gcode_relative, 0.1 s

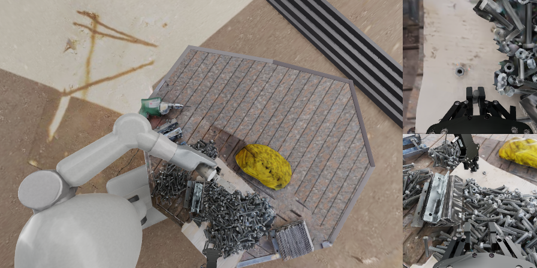R 369 -247 175, 43 77 -47, 87 -49 1, 24. L 508 -4 39, 19 -32 -93, -86 -51 0, 7. Camera 474 155 970, 4 11 -99, 93 -38 0

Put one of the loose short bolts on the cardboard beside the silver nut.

T1 G91 G1 X0.0 Y0.0 Z0.0 A0.0 B0.0 C0.0 S24.0
T2 G91 G1 X0.0 Y0.0 Z0.0 A0.0 B0.0 C0.0 S27.5
